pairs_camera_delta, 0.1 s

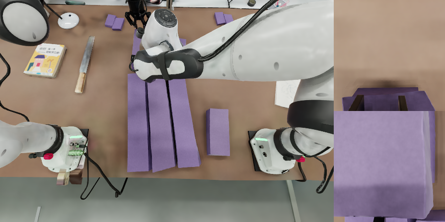R -139 -236 677, -38 8 92, 92 11 37, 0. L -155 -487 747, -1 35 94, 100 -1 2, 39. Camera 695, 1 -28 -96

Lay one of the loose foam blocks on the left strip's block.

R: position x=-10 y=-18 z=+2 rotation rx=+1.3 ry=-1.5 rz=+0.6 | L: position x=+5 y=+9 z=+10 rotation rx=-0.8 ry=+0.3 rz=+0.0 grip=+1
